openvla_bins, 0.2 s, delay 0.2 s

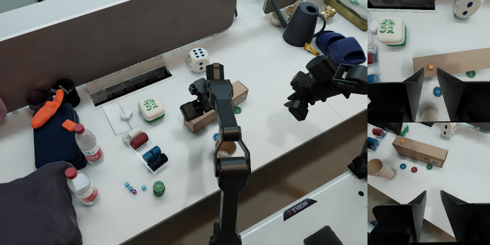R 374 -75 1004, -47 20 86, 53 -72 46, 29. L 64 -55 1060, -23 14 96, 87 -41 27, 26. Camera 981, 0 -54 -84

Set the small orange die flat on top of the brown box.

128 128 128 128 128 128 89 128 131 117 128 132 133 76
